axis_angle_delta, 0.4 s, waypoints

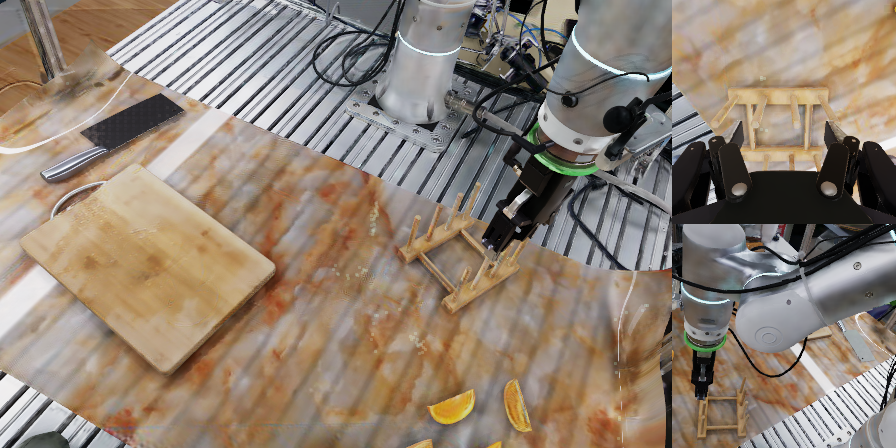R 373 285 141, 0 0 -100, 90 -44 0, 72. Camera 941 235 771, -58 -22 -79, -47 88 10

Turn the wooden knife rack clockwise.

position: -0.9 -0.5 -0.9; rotation: -0.79 0.07 -0.61 0.8; gripper: 7.2
